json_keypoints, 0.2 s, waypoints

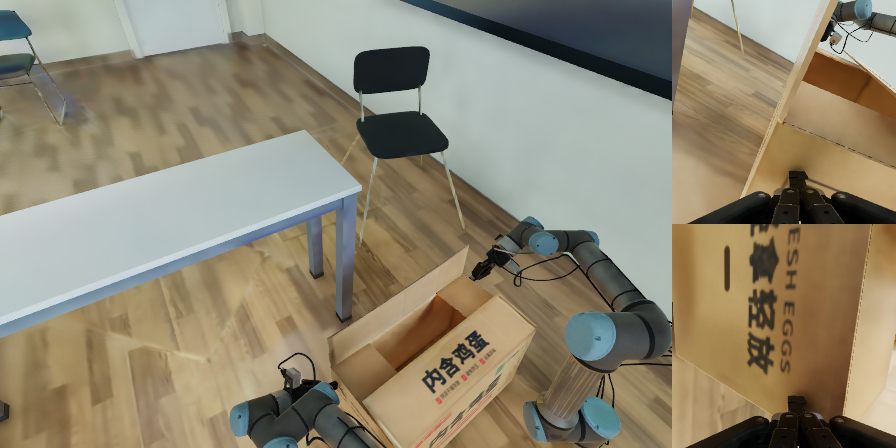R 541 -299 308, 5 77 -63, -8 64 77, 0. L 457 335 299, 2 -89 -45, -87 -24 43, 0. Camera 30 570 1442, 63 -36 -69, -50 -87 0
{"right": {"points": [535.4, -391.8, 384.2, 542.0, -305.6, 300.4, 540.4, -292.9, 315.8]}, "left": {"points": [454.0, 442.4, 352.7, 448.1, 332.9, 302.9, 465.9, 337.7, 294.3]}}

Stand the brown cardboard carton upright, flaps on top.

{"right": {"points": [527.7, -390.7, 383.9, 533.7, -304.2, 300.3, 532.1, -291.5, 315.8]}, "left": {"points": [447.4, 439.4, 354.5, 441.6, 329.7, 304.9, 459.5, 334.6, 296.3]}}
